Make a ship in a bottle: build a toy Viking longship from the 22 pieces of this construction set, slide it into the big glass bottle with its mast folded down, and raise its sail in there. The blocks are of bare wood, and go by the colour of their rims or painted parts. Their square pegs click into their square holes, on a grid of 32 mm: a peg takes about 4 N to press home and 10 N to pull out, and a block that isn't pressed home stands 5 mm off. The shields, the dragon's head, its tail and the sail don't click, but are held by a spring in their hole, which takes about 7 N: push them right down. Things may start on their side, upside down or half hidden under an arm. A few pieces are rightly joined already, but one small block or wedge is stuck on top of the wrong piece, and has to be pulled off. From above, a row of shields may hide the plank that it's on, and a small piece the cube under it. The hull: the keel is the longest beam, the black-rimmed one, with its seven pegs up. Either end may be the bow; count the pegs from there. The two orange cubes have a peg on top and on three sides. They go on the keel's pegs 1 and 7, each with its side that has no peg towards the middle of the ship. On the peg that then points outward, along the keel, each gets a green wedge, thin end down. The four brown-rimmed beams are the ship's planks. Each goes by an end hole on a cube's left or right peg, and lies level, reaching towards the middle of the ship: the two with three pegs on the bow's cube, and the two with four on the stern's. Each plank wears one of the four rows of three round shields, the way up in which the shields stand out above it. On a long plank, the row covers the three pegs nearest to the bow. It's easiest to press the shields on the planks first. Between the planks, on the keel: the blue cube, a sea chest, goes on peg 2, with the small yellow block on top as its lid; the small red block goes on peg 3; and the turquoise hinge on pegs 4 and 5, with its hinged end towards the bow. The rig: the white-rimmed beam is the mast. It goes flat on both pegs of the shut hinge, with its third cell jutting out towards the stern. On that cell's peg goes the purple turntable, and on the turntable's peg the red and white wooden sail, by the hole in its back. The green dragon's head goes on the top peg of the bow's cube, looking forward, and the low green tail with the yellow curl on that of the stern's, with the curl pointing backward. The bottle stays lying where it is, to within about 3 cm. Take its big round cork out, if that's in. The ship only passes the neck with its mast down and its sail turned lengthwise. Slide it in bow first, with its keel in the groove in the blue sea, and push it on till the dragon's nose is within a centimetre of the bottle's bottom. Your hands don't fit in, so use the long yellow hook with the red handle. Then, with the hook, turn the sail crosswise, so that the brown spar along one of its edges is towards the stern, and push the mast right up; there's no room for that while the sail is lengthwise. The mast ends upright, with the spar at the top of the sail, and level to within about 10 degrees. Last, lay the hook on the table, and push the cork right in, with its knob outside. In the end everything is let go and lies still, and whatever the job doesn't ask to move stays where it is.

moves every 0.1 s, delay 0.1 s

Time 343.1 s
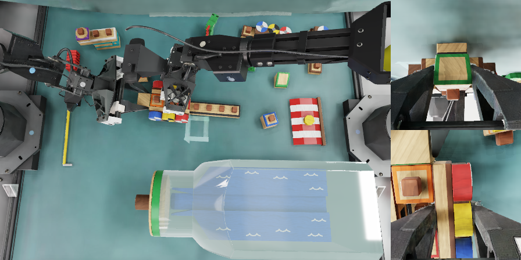C578 R485657308472596503511500599028 L470657303571570499503499600030

R501499503
R501498502
R501499502
R501499502
R501499502
R501499502
R501500502
hold
R500499502
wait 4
R500499501
hold
hold
R500500501
R502503502 L500501501
R501502501500500500514 L500500501500499500517
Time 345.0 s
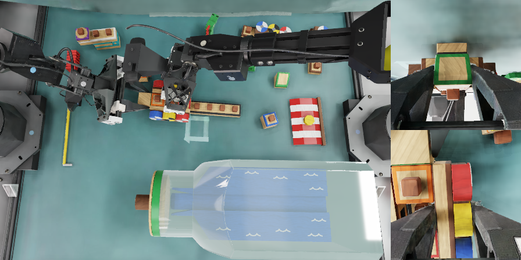C578 R485657309472596503511500599028 L470657304571570499502499600030

R501501502500500500509 L500500501500499500517
R501502501500500500507 L500500500500500500513
R499502494 L499501502
R497502490 L499501502
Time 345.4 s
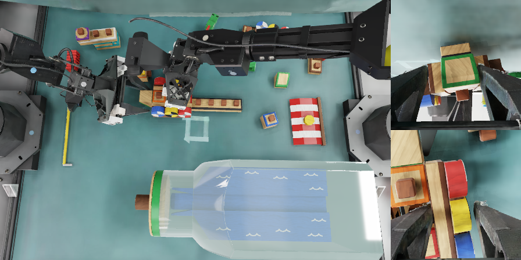C578 R486657312472596504513499599037 L470657303571570499502500600045

R497502490 L499501502
R498501491
R501490491 L490492502
R504478491 L481483502
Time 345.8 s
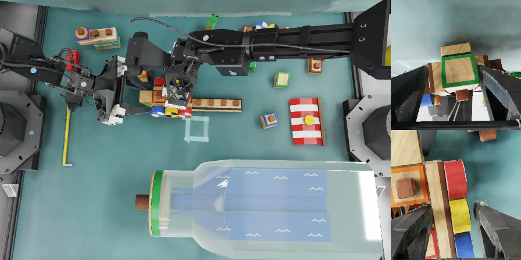C578 R486657311473596504513500599037 L470657303571570498503500600045

R518464488500497498500 L475475503
R529456486500495497500 L474474504
R547461479500491495500 L482484503
R560469472500488492500 L490493503
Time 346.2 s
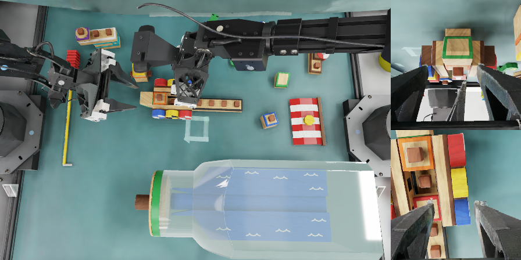C578 R494647309476597503510499600037 L463650304571570498502501600045

R569479469500486491495 L495499500
R573485469500486490495 L497500501
R574491472500487490500 L498500502
R575495473499487489500 L498500502
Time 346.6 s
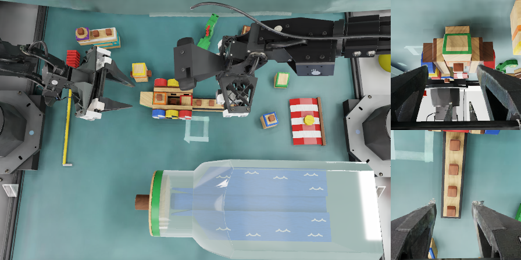C578 R518638300485599501494498600033 L462649304571570498504499600045

R569500477499488490500 L498500502
R561503480499489491500
R545512484499492493500
R531519488499495494500
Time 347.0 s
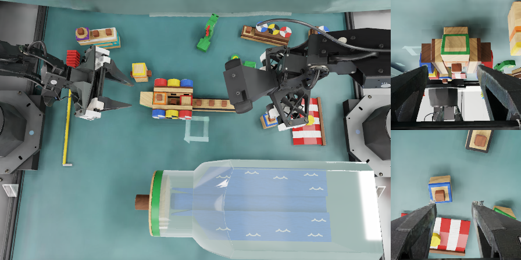C578 R541637293494600499481500598033 L461649304571570499503499600045

R516521491499496495500
R507519493500496496500
R502518494500497497500
R501518494500497497500
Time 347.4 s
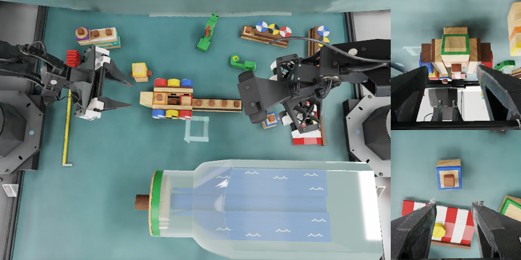C578 R547641292496600499478500597033 L461649304571570499502499600045

R502516494499498496500
R502512495499498496500
R502510495499498496500
R502510496500499496500
